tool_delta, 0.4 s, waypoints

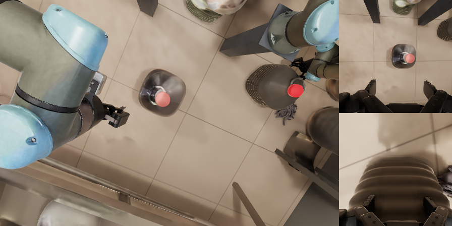R 877 1381 -51, -44 81 -38, 66 0 -75, 88. L -140 543 -96, 10 99 -5, 90 -12 -42, 87. Camera 1531, 4 97 -22, 100 -5 0

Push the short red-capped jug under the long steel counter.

R489501503500499500500 L500501500500500500500
